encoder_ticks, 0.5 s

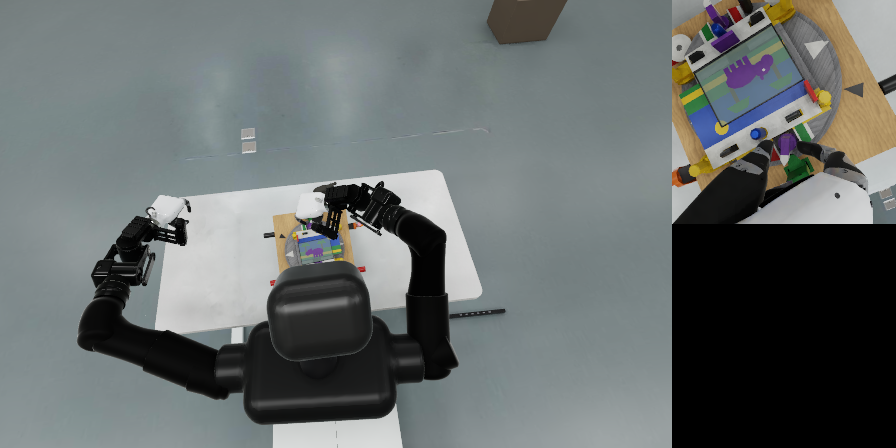R joints 114 -8 -38 64 -68 -1 30, 445 20 168, -6 6 -100, 38 92 4, 22, tips -3 144 197, -3 170 212, -20 118 166, -41 123 160, -62 131 156. L joints -92 68 26 -68 80 2 -17, 511 415 175, 27 -24 -93, 92 -20 32, 26, tips 13 119 201, 14 165 216, 27 115 170, 49 119 164, 70 124 158. Camera -108 -35 1151, 49 -3 -87, -8 -100 -1
3349,1957,1612,2771,1277,2035,2386,22,-3,144,197,-3,170,212,-20,118,166,-41,123,160,-62,131,156,1000,2824,2340,1276,2956,2072,1853,26,13,119,201,14,165,216,27,115,170,49,119,164,70,124,158

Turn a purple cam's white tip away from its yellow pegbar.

3438,1901,1615,3012,1139,1956,2116,27,-3,145,197,-3,169,212,-19,118,166,-41,123,160,-62,131,156,1000,2824,2340,1276,2956,2072,1853,30,13,119,201,14,165,216,27,115,170,49,119,164,70,124,158
